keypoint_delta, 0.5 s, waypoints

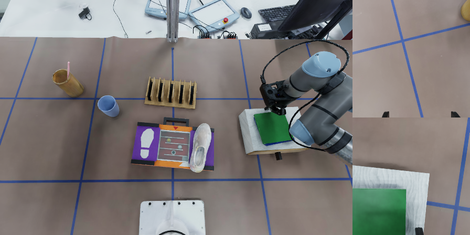R 421 709 313, 0 100 0, -17 0 99, 0. L -804 580 232, 4 100 8, 97 -2 -24, 88. Camera 820, 2 94 35, 100 -2 0

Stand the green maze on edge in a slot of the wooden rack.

R502509499500499500500499500
